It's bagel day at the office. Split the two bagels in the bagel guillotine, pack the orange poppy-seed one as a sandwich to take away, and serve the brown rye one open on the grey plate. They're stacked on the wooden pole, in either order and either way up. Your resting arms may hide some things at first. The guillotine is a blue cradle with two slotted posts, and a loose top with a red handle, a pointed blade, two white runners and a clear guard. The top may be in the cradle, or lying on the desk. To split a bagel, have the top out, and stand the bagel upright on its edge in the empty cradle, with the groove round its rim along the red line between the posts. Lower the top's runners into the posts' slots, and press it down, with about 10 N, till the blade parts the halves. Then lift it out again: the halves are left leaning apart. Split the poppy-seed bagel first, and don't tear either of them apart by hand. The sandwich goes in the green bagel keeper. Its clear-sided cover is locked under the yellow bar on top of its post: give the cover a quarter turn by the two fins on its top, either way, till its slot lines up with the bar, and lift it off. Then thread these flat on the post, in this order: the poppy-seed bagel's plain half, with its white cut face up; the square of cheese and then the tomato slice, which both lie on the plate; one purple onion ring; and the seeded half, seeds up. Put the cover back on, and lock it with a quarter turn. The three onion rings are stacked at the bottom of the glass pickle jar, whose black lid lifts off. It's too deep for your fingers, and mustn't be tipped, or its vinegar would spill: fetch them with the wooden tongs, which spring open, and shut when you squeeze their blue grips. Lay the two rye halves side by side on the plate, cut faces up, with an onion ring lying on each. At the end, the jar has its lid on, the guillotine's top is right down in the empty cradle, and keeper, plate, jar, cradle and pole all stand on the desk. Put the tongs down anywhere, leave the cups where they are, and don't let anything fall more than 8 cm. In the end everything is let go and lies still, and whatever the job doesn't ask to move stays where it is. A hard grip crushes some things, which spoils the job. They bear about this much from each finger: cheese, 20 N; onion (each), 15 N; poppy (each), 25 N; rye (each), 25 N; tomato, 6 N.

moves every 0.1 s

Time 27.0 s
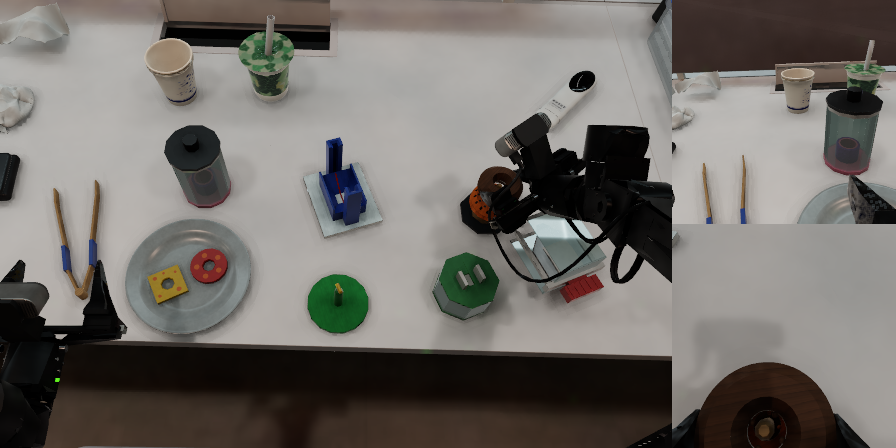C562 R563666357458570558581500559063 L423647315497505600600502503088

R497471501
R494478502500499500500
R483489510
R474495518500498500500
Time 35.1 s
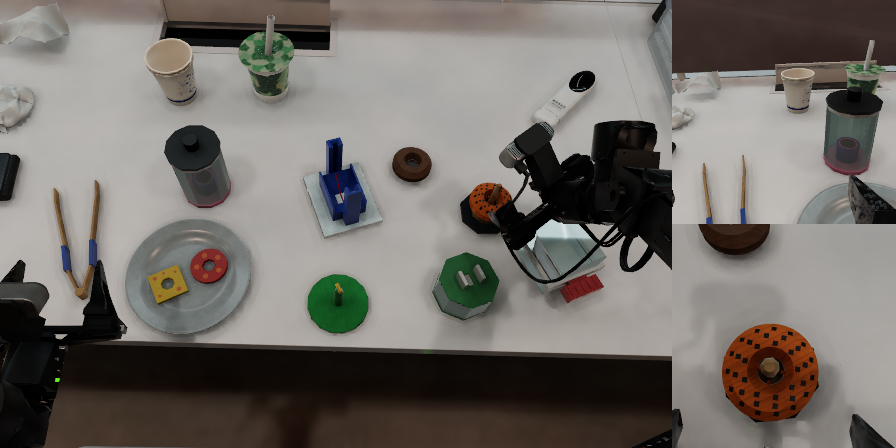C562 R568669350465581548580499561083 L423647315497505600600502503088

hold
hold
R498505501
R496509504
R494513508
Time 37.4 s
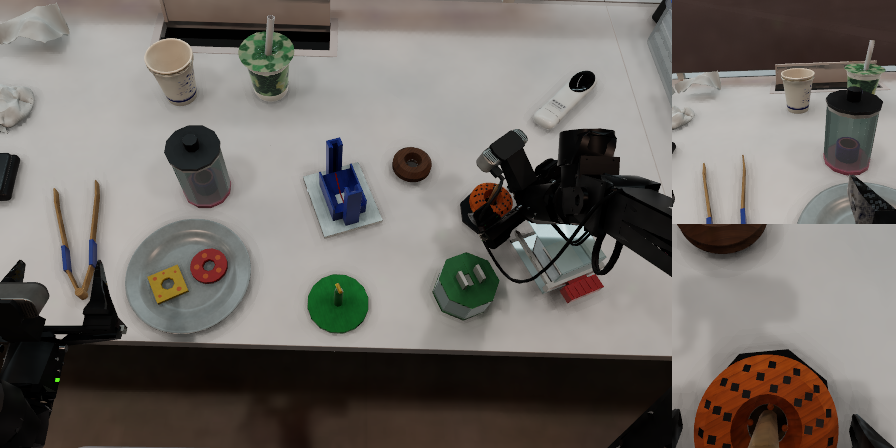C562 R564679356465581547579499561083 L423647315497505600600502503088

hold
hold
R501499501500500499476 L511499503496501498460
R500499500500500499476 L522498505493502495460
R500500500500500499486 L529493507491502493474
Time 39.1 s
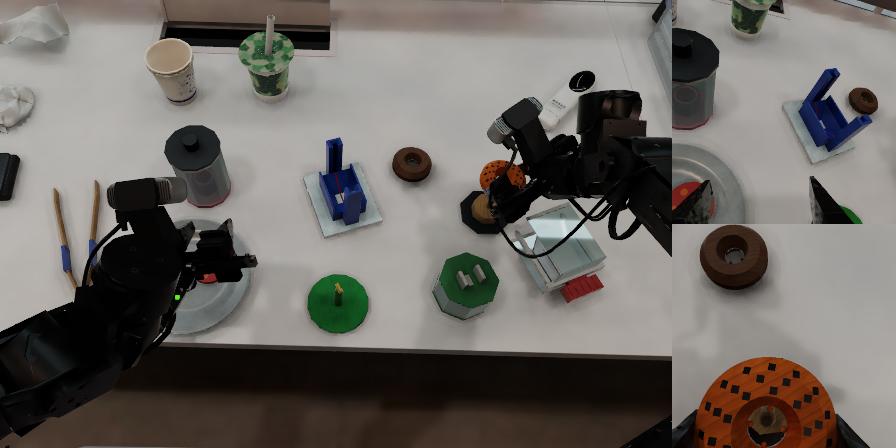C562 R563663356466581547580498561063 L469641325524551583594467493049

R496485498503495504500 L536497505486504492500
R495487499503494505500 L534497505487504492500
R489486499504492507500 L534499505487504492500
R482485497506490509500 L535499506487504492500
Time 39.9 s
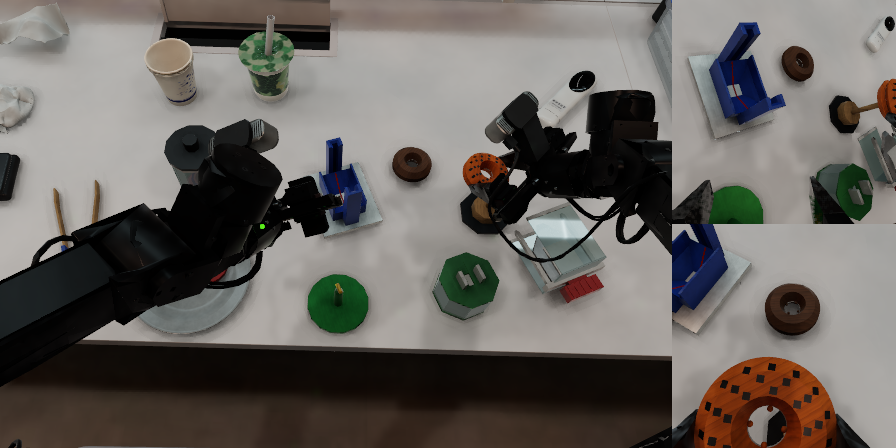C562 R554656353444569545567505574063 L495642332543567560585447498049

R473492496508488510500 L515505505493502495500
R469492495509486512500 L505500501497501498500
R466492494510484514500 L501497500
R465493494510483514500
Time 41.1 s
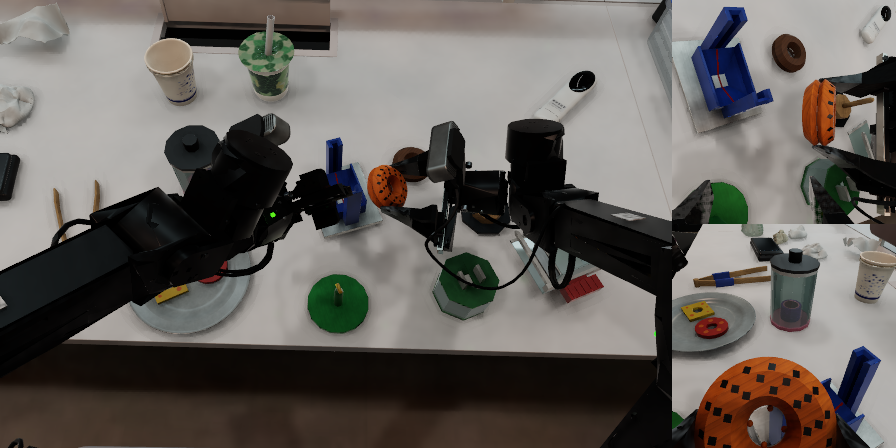C562 R518654346404522516517499599063 L498643333546569556583445500049

R471495492508485513500
R476494492507487512500
R481494493506490509500
R489495496504494506500
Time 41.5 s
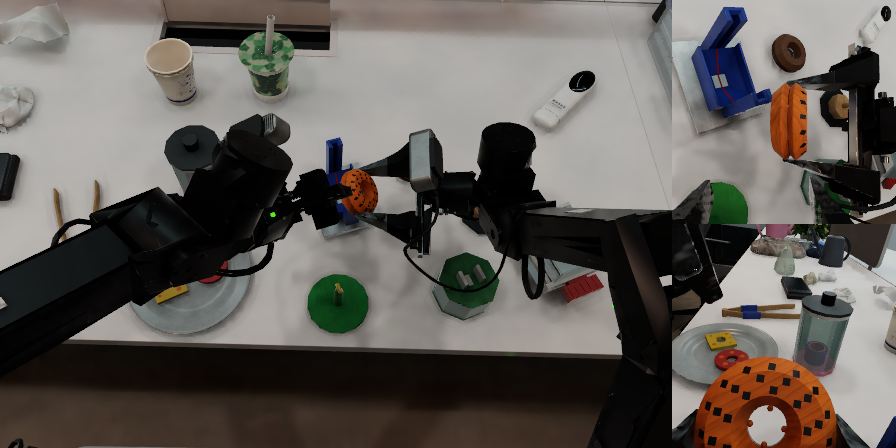C562 R510653343400508504503493600063 L498643333546569556583445500049

R491497497503495505500
R492497497503495504500
R492497497503495504500
R492496497503495504500
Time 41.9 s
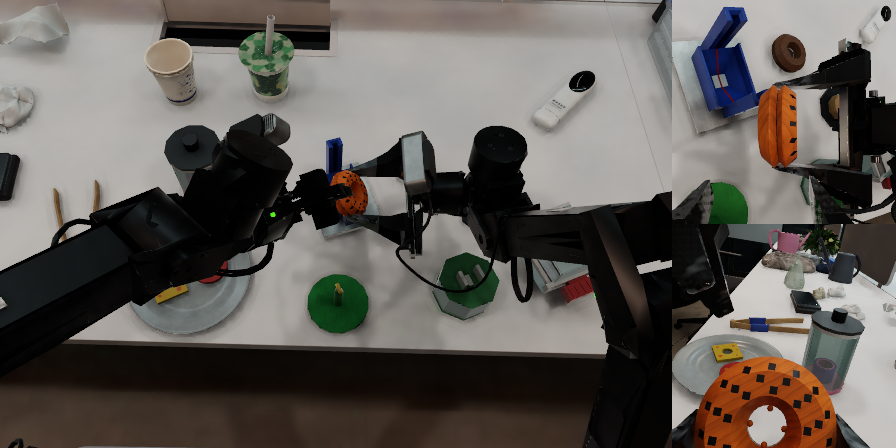C562 R507653342400503499498490599063 L498643333546569556583445500049

R492498498503495504500
R493497498503496504500
R493497498502496503500
R495498499502497502500
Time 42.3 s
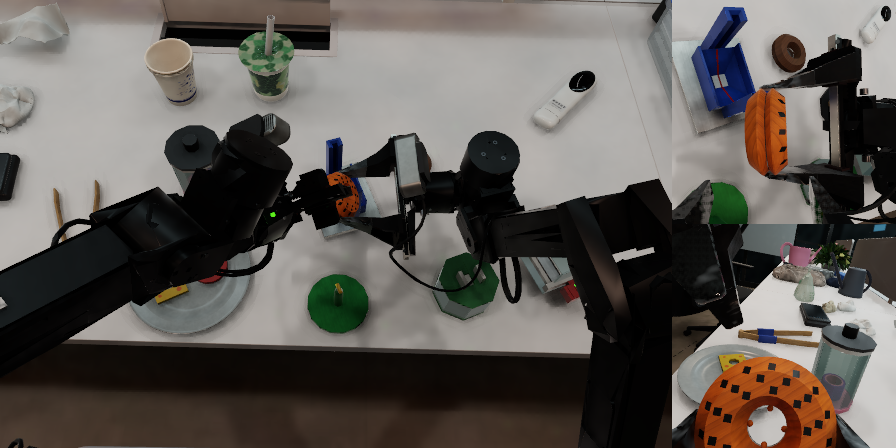C562 R504652341400499493493487599063 L498643333546569556583445500049

R498499500
hold
hold
hold
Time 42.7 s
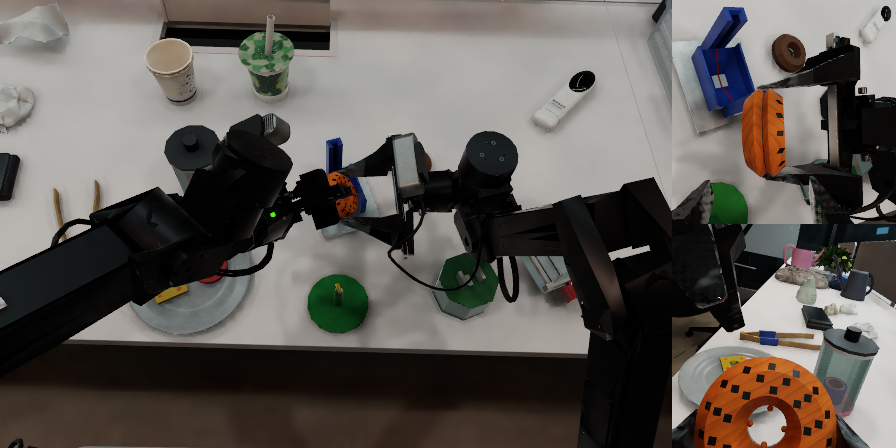C562 R503652341400499492492487599063 L498643333546569556583445500049

L502503502
L504507505
L507511509
L508512510500500499500
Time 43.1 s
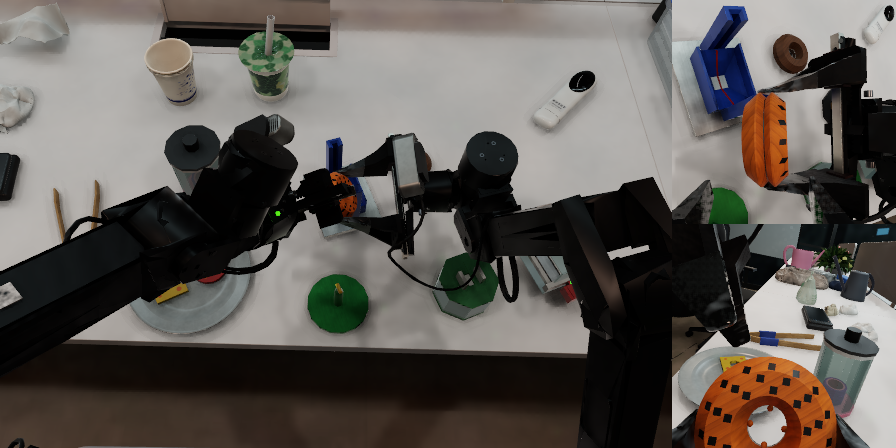C562 R503652341400499492492486599063 L499645335546569556583445500049

L508510510
L506505506
L505505505
L505504506
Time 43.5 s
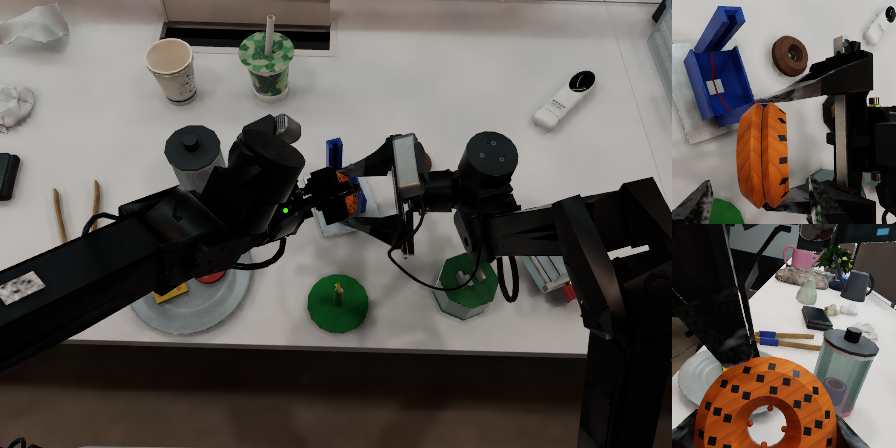C562 R503652341400499492492486599063 L501647337546569556583444500049

L505506506
L505506506
L505506506
L505505505
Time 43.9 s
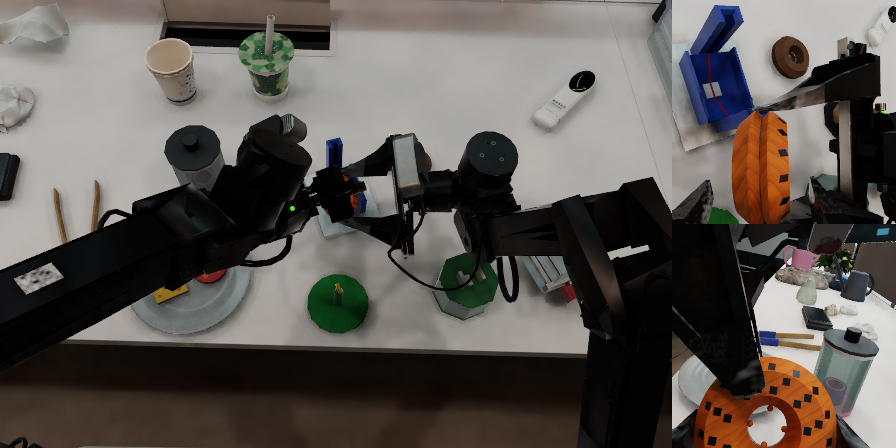C562 R503652341400499492492486599063 L502650339546569556583444500049

L503503503
L502501502
L501501502
L501501501
L501501501
L501501501
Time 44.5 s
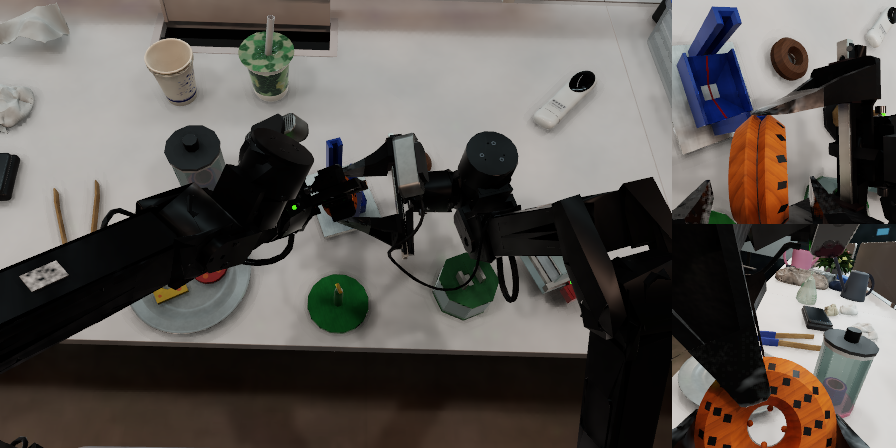C562 R503652341400499492492486599063 L503650339546568556583444500049

hold
L501501501500501500473
L501501500500501500473
L500500500500500500484
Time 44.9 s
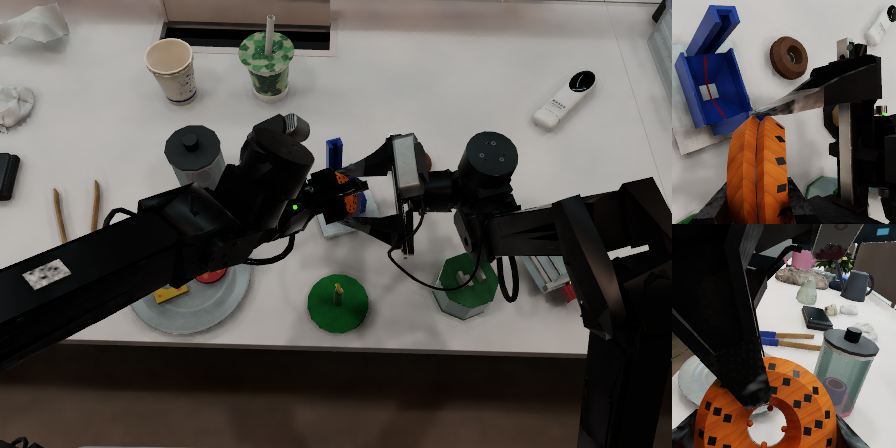C562 R503652341400499492492486599063 L503650339547569556583444500027

L500500500500500500495
L499500500500500500495
L499500500500500500495
L500500500500500500505
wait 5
R500500500500500500521
R500500500500500500521
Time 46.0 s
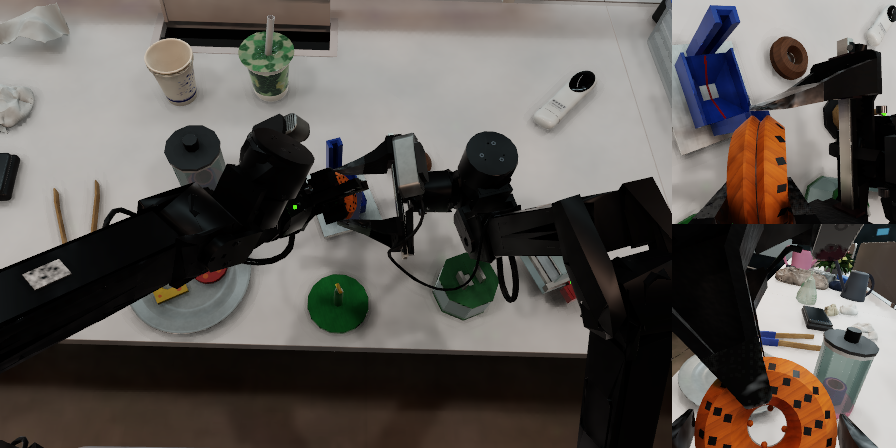C562 R503652341400499492492486599076 L503650339547569556583444500027

R509500500500500500513
R517500501
R525501501495503500500 L497496497
R527502500490505499500 L495492494
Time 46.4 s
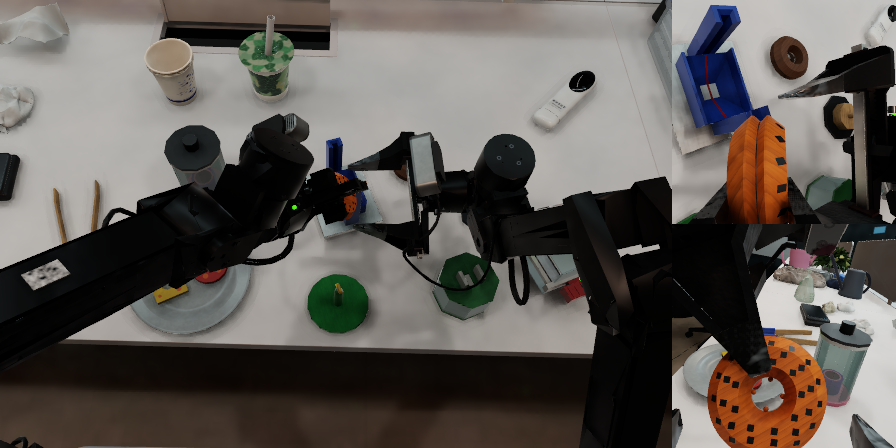C562 R510652342400499494494490599083 L503650339547569556583444500027

R523501498485507499500 L492486494500497504500
R518498498482508499500 L491483496500495508500
R516500498479510499500 L496487508501492513500
R516501498478511499500 L500493518501490516500
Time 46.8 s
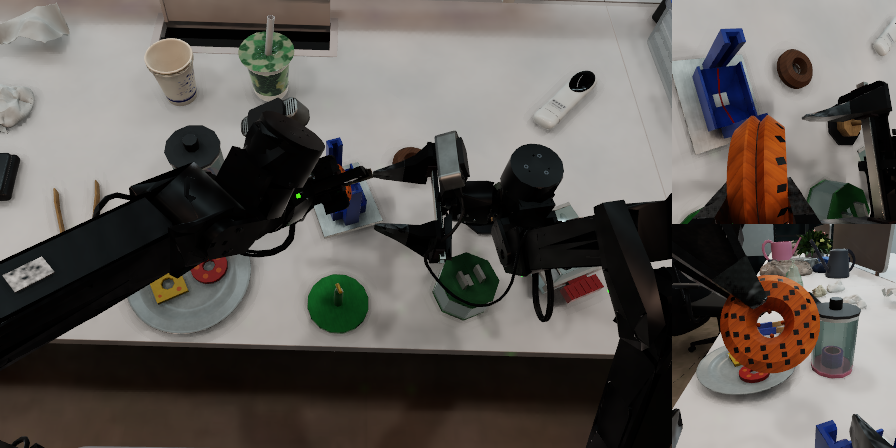C562 R517652340400500504504512599083 L502643340537572559588452504027

R517502498478511499500 L503502523500488518500
R517502498479511500500 L502505523500488519500
R517502497479511500500 L502505523500488518500
R517502497479511501500 L502506522500488518500
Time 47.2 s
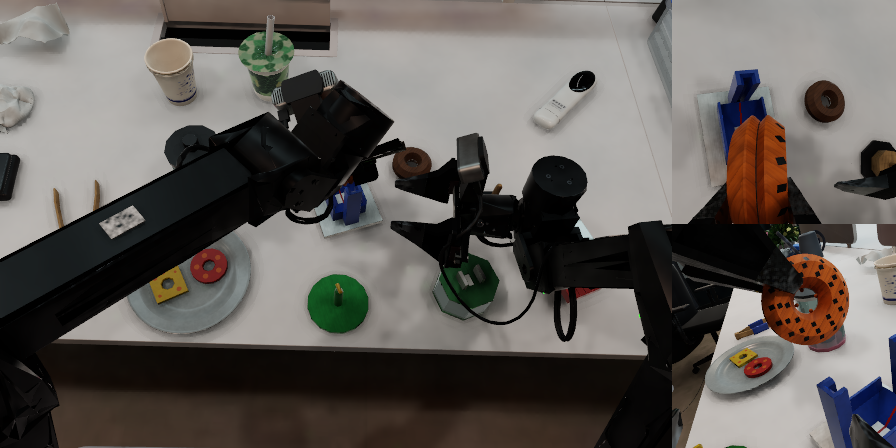C562 R523653339401504517517536592083 L505644350513577562595472515027

R516502496479511501500 L501508521501488518500
R516503496478511502500 L501510520501488519500
R517502495479512502500 L499515517501488519500
R517503495479512502500 L496519512500488520500
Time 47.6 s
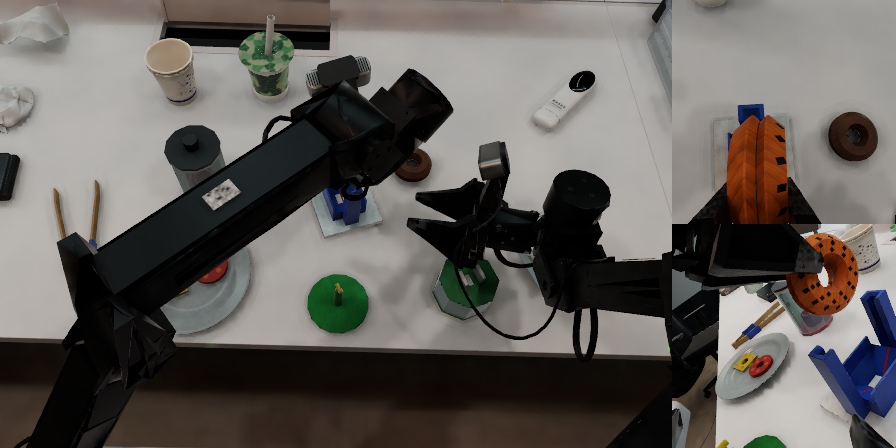C562 R528653338404508527527556578083 L508648358492577563596489526027

R517503495479512503500 L494513505500492514500
R517504495479511503500 L491506498500496509500
R517504495479512503500 L493496499502498503500
R516503495480512504500 L495494501502498502500
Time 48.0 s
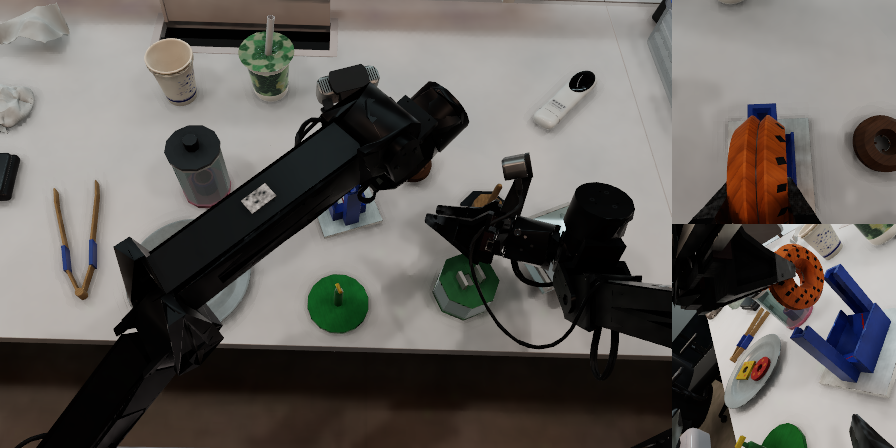C562 R535654336409514539535574557083 L508653359480577561595500531027

R516504494480512504500 L496494501
R517504494480512504500 L495496500
R517504494480512505500 L496502499
R517506493480512505500 L498500500
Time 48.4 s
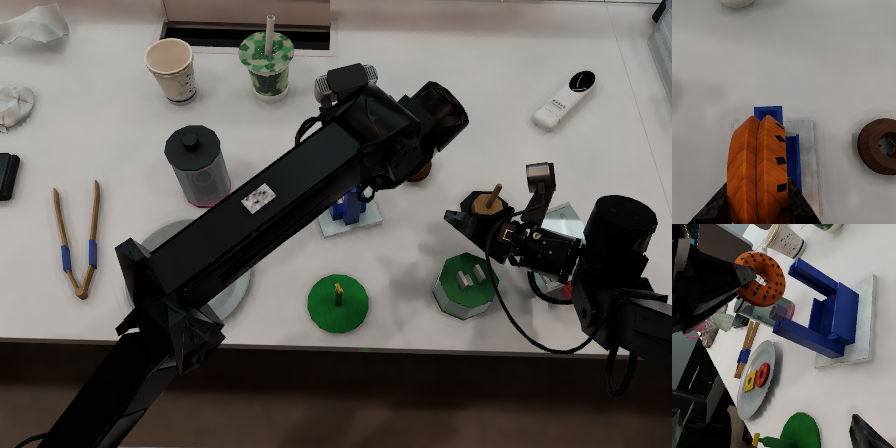C562 R541654334415520548538586532083 L507652359478576561595501532027

R515505493481512505500 L499496501
R513505494484510504500 L500498500
R510504495487509504500
R506504497491505502500
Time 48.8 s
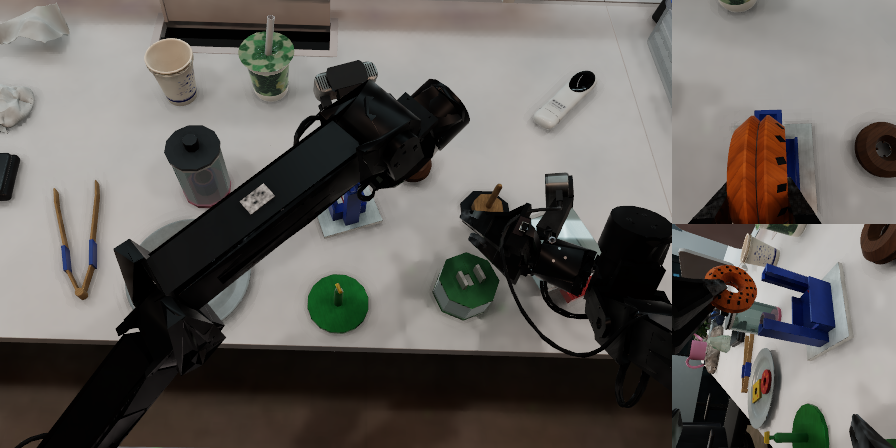C562 R546655332421526555536593509083 L507651359479576562595500532027

R506503497493504502500
R507503497492505502500
R508501497492506502500
R508503496491507503500
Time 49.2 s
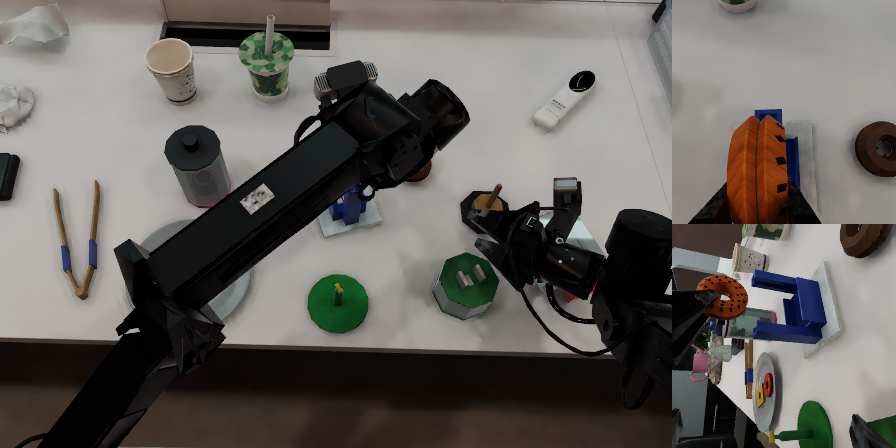C562 R549655331423529557534594498083 L507651359478576562595501532027

R506503497493505502500
R503503498496503501500
R501502499
hold
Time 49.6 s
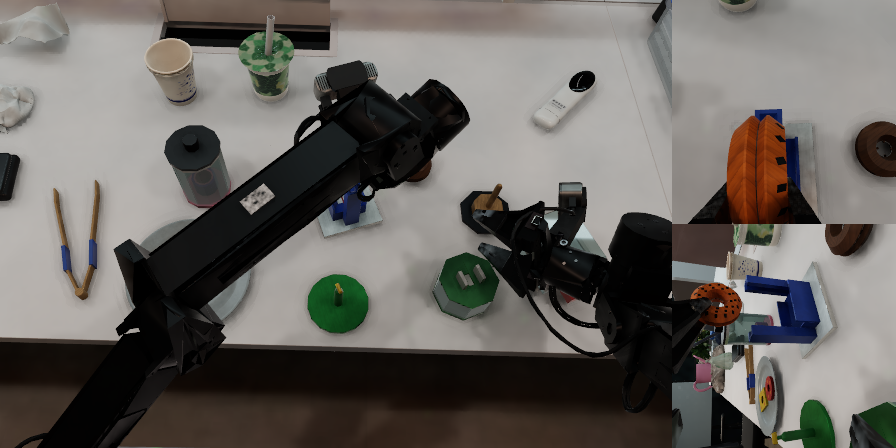C562 R550656331425531559533594492083 L507651359478576562595501532027

hold
hold
R507502497493505502500
R513502495487510505500
R516504493483513507500
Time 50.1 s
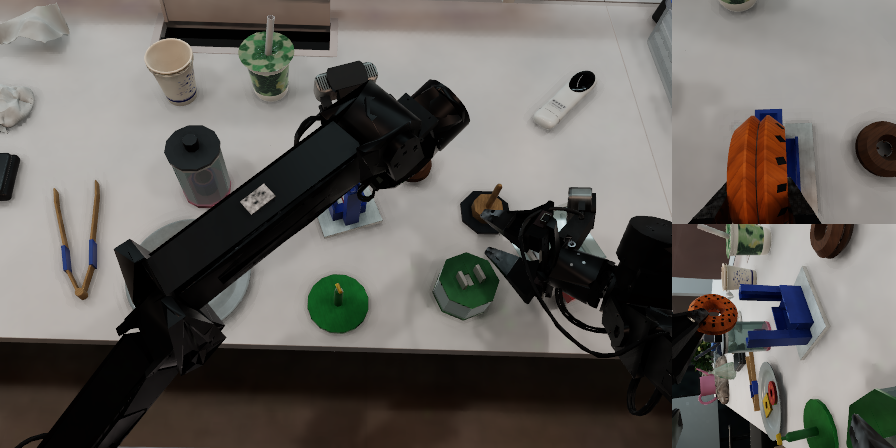C562 R552656330428533561530594485083 L507651359478576562595501532027

R516505492482513507500
R516506492482514507500
R516505493482514507500
R516504494483515508500
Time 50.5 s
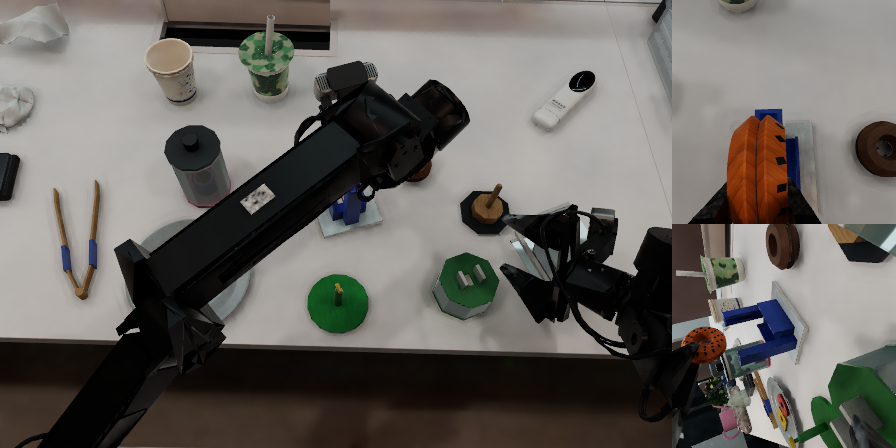C562 R559658327437542565516589458083 L507651359478576562595501532027

R516503494483515508500
R516503493483515508500
R516503493483515508500
R516504493484515508500
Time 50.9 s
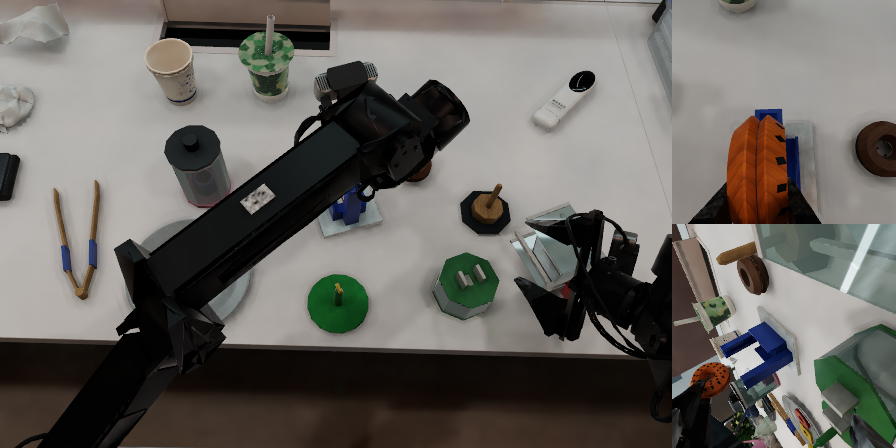C562 R565659325446551567499579439083 L507651359478576562595501532027

R516504493484515508500
R516504493485516508500
R516504493485516508500
R516504493485516509500
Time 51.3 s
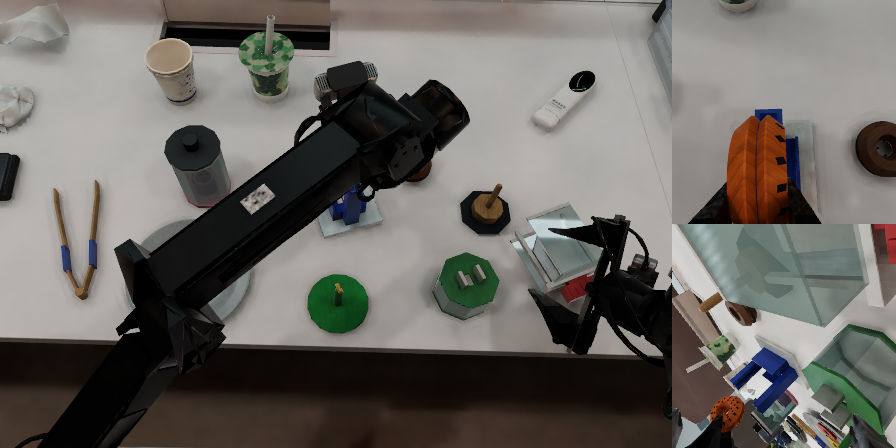C562 R571660322454559567479566428083 L507651359478576562595501532027

R516503493485516509500
R516504492485517508500
R516504492485517508500
R516505492486517508500
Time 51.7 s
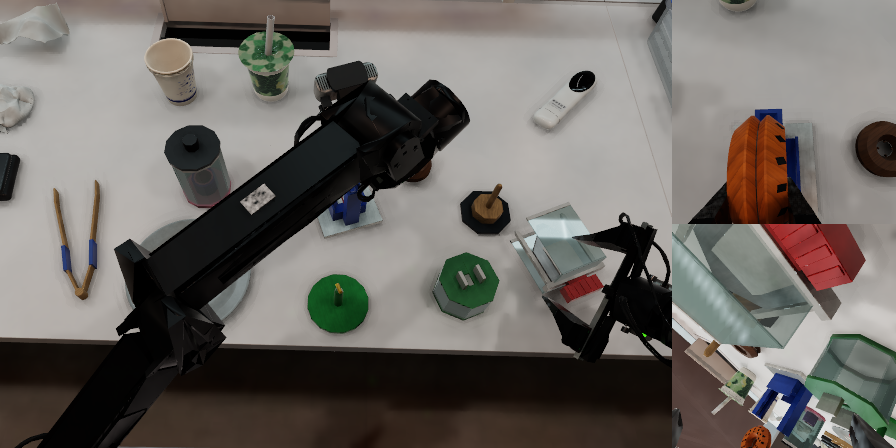C562 R577661320462566565458550424083 L507651359478576562595501532027

R516505492486517509500
R516506492486518509500
R516505493486518508500
R515506493486518508500
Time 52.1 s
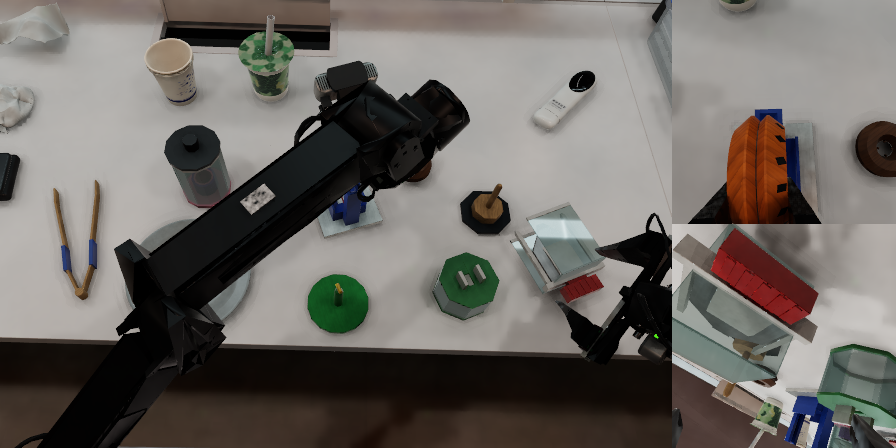C562 R583663317470574561438533429083 L507651359478576562595501532027

R516506493486518508500
R515508492486518508500
R515508492487518508500
R509505494491512506500
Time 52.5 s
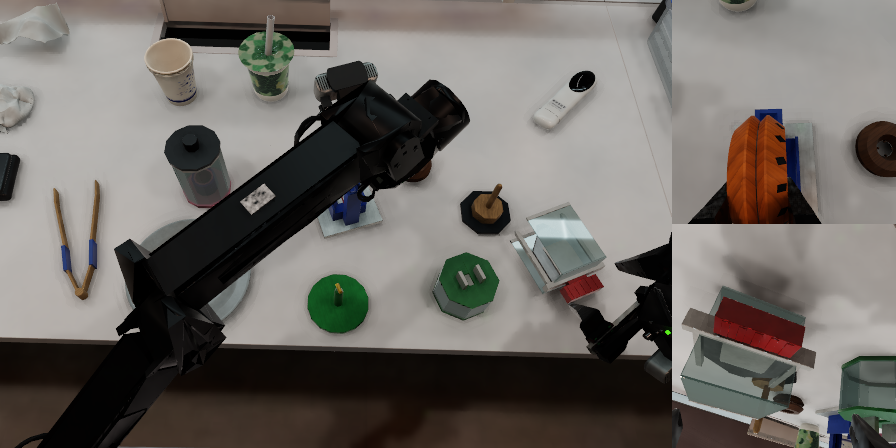C562 R588665315475580555423518439083 L507651359478576562595501532027

R508505496492511505500
R508506497492511505500
R509507497492512504500
R506505497494508503500
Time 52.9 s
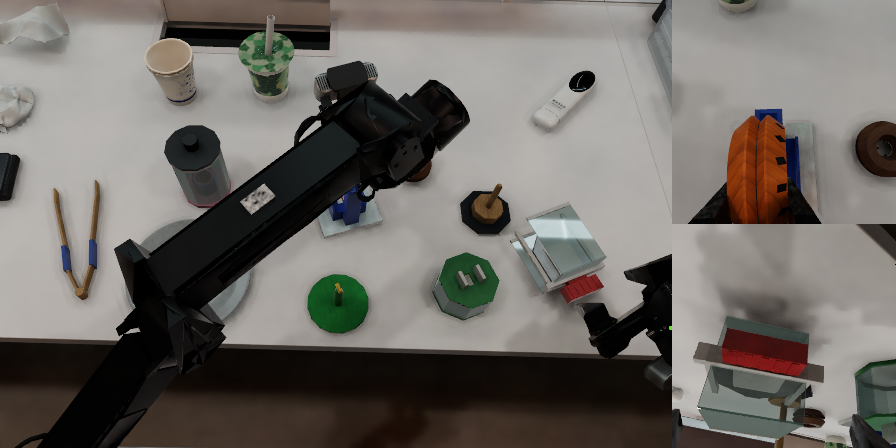C562 R591667315479584551414509449083 L507651359478576562595501532027

R504505498495507503500
R503506499494508504500
R503507500493509504500
R503507501494510504500
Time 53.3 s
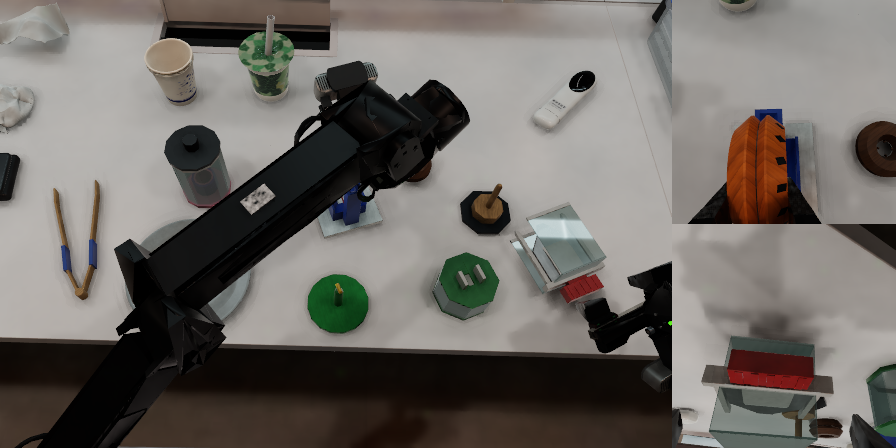C562 R593669314480586547410503458083 L507651359478576562595501532027

R502506500496507502500
R501503500498504501500
R500502499
R499502499
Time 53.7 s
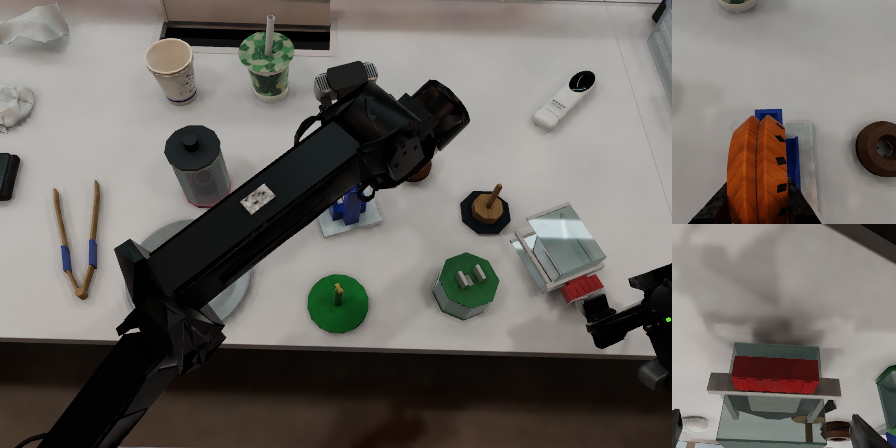C562 R593669315482586547408501462083 L507651359478576562595501532027

R499502499
R499502499
R499502499
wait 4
L500502500
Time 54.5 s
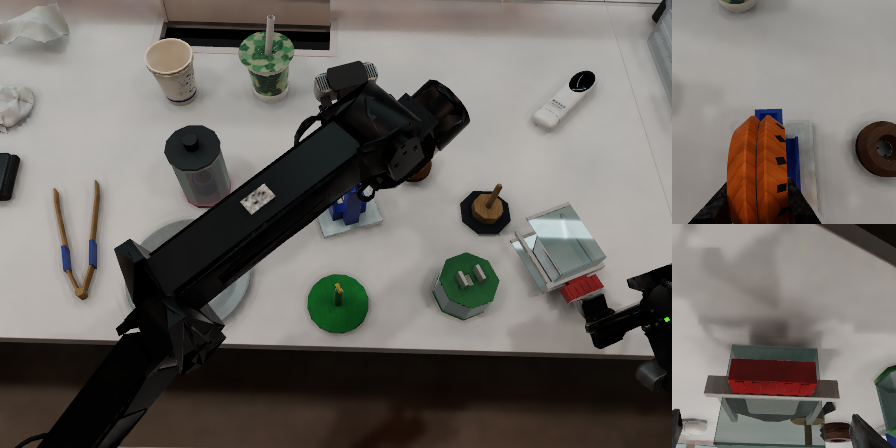C562 R593670315481587546408500462083 L507651359478576561595501532027

L501504499
L502508500
L502510501502500498500
L502517502502500497500
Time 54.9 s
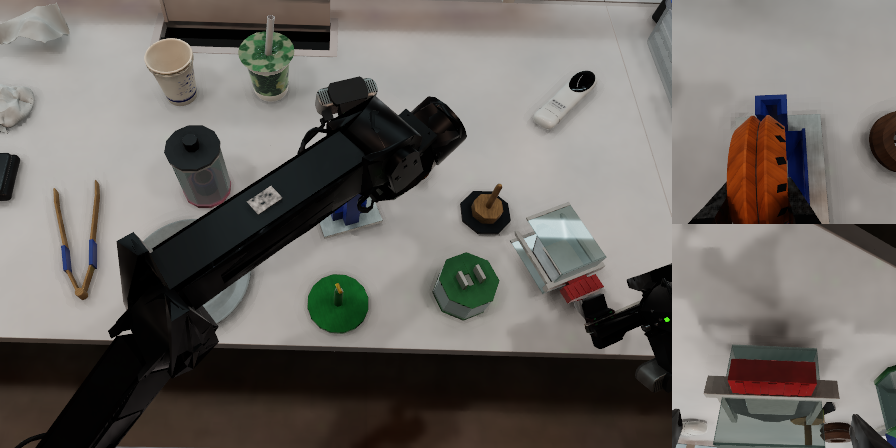C562 R593670315481587546408500462083 L506658358476576560595504532027

L503522503502500497500
L503523504502500497500
L503519503502500497500
L503512503502500497500
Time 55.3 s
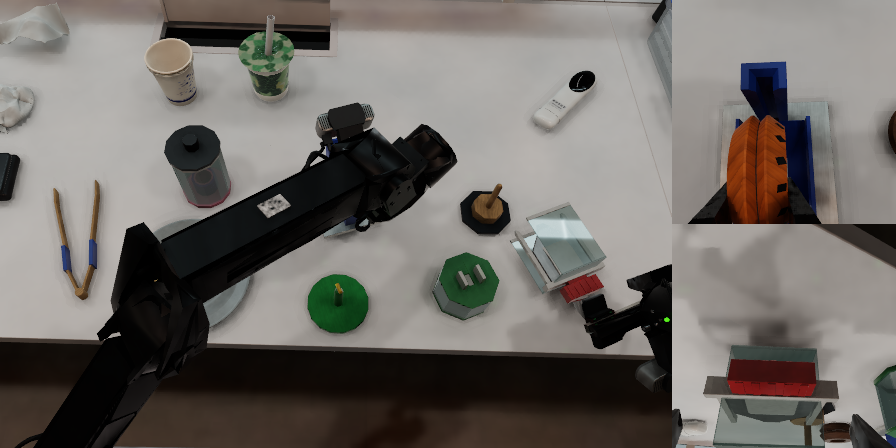C562 R593670315481587546408500462083 L506668358476576560595504532027

L503503503502500497500
L502502503502500497500
L501503503
L501504502
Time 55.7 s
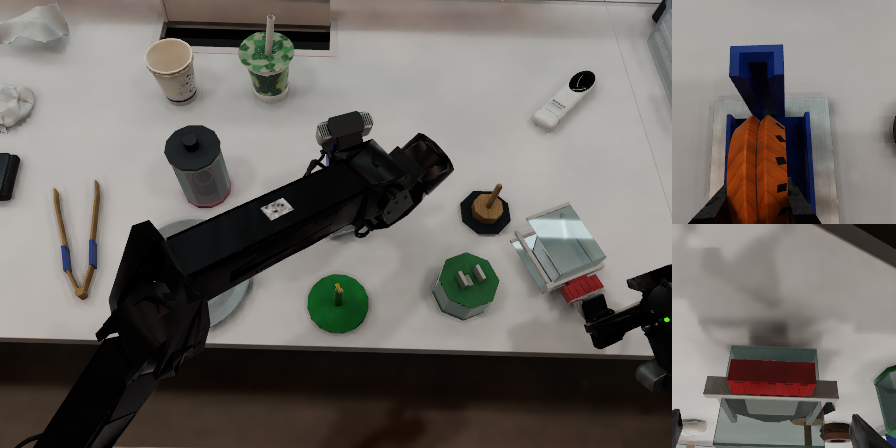C562 R593670315481587546408500462083 L507673358477576561595502533027

L501502502
L501501502
L502501503
L502502502
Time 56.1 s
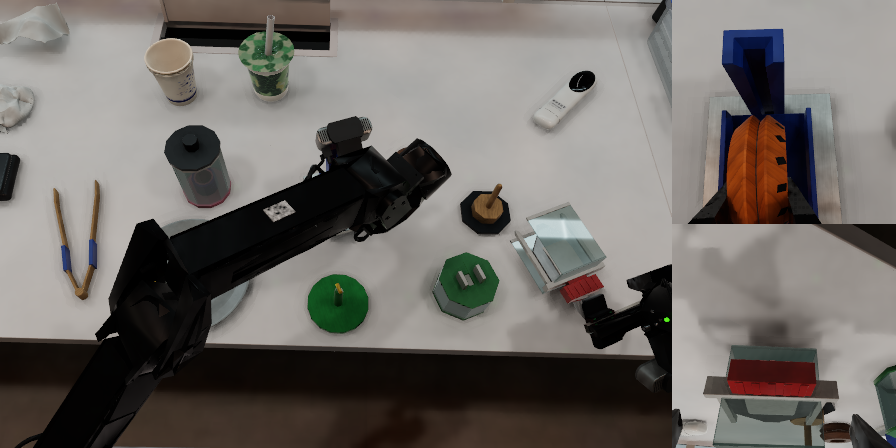C562 R593670315481587546408500462083 L507675358478576561595502533027

L501501502
hold
hold
hold
hold
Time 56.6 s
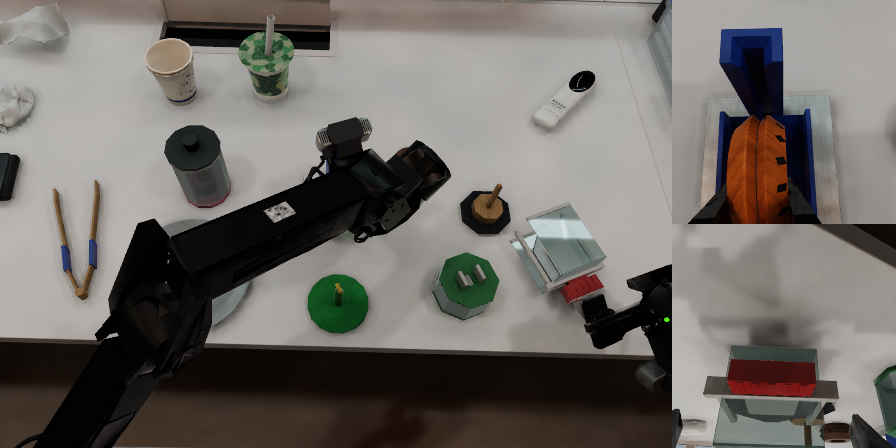C562 R593670315481587546408500462083 L507675359478575562595501533027

hold
hold
hold
hold
hold
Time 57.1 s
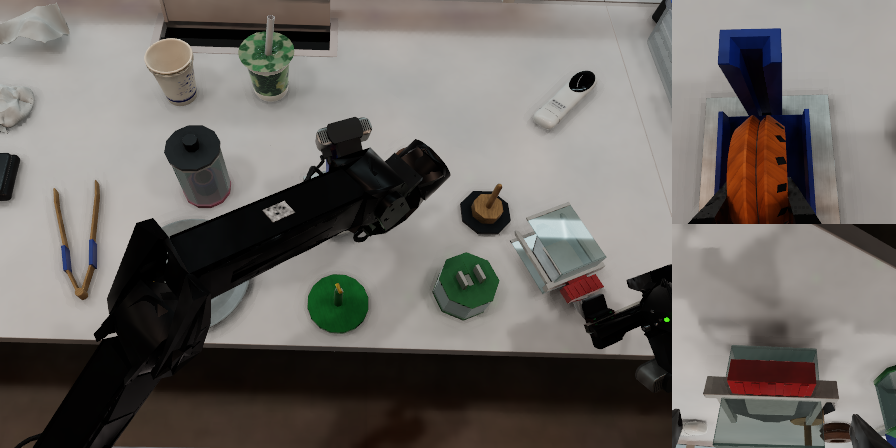C562 R593670315481587546408500462083 L507675359478576562595501532027

hold
R499504502500500500493 L501500500500500500514
R498509505500500500493 L500500500500500500514
R497515509500500500495 L500491498500500500510
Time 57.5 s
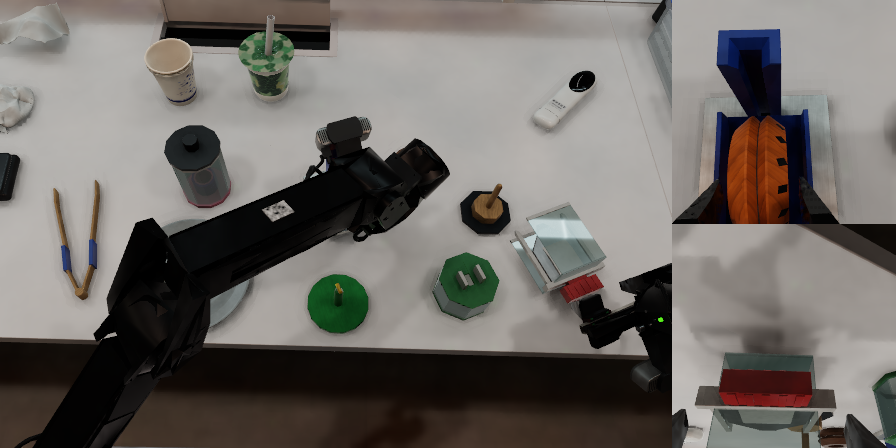C562 R592673315480587545408499461077 L507675359479576562595500532039

R497518513 L501483496
R497520515 L501470493
R498519515 L502463490
R500511511 L500474491
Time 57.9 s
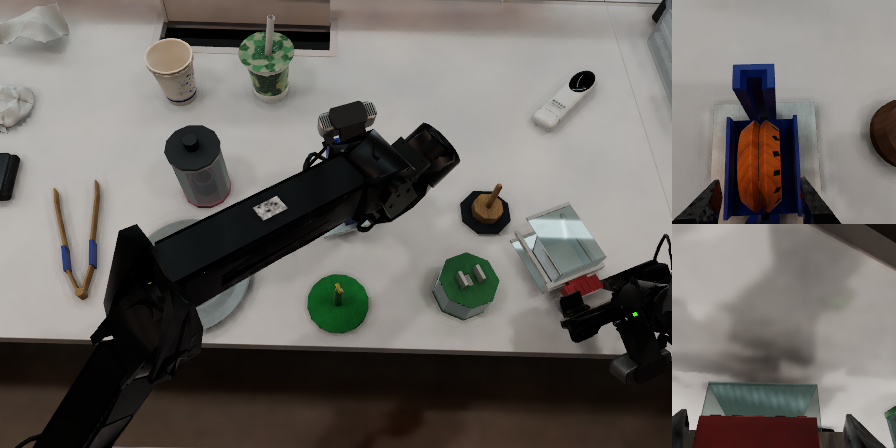C562 R590680319480588544408498461077 L508666358480576562595499532040

R502503507 L489480490
R502499503 L479481489
R501499502 L481480491
R501499502 L483492493
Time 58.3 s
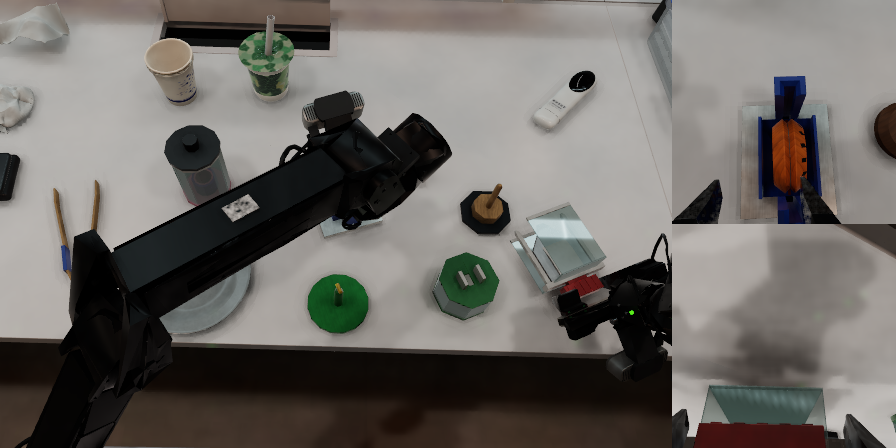C562 R590681320481587545408499462077 L503658354480576562595499532040

R502499502 L482507494
L484510495
L488506497
L491504498
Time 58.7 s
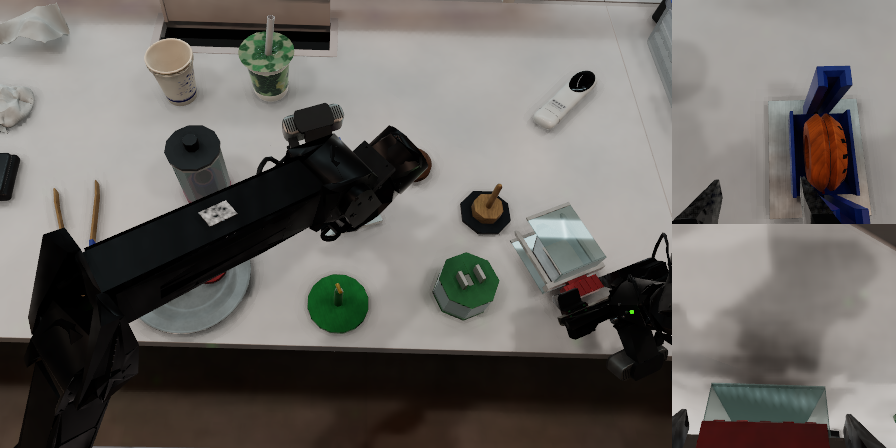C562 R590681320481587545408500462077 L497661351479576562595500533040

L493504498
L494503498
L493503498
L493503498
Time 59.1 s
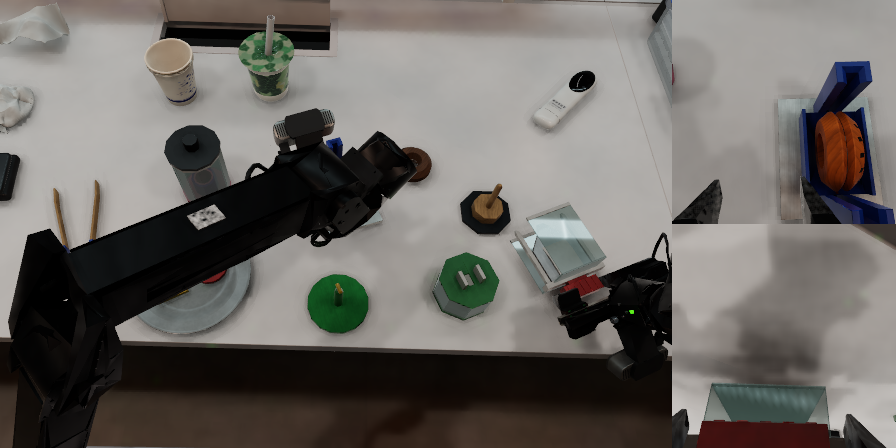C562 R590681320481587545408500462077 L494662350479576562595500532040

L494504498
L497502499
hold
hold
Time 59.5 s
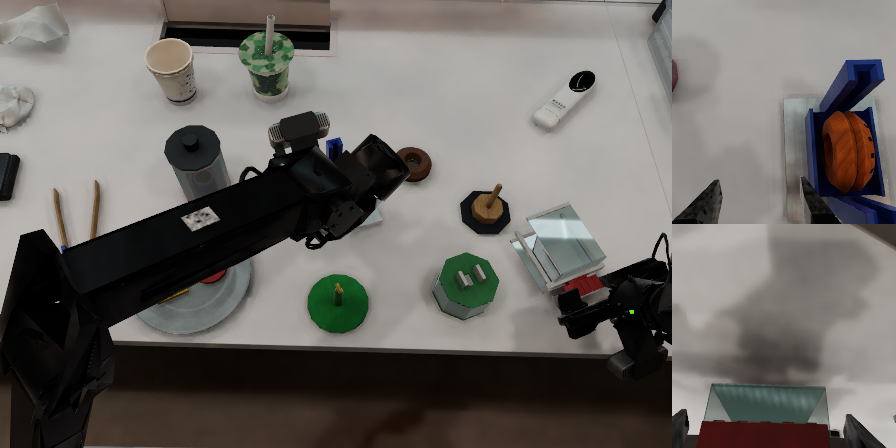C562 R590681320481587545408500462077 L493663350479576562595499532040

hold
R500500500500500500464
R500500500500500500463
R500500500500500500477
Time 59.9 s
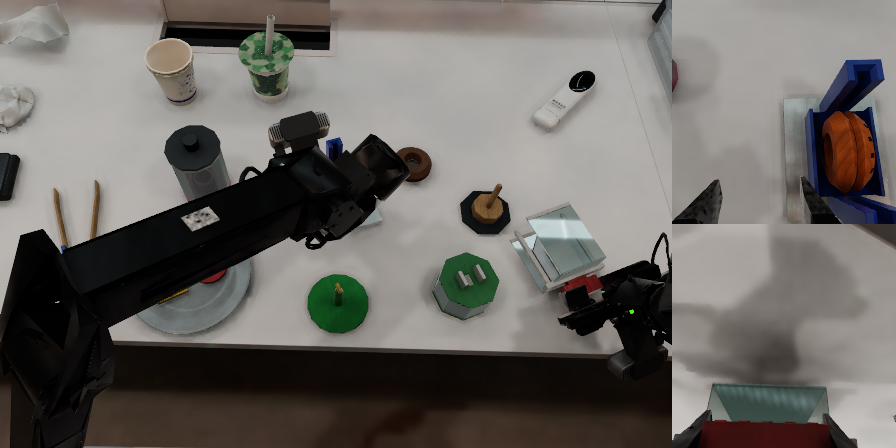C562 R590681320481587545408500462054 L493663350479576562595499532040

R500500500500500500487
R500500500500500500487
R500500500500500500487
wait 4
R500491500
R500483500
R499472500501497497490
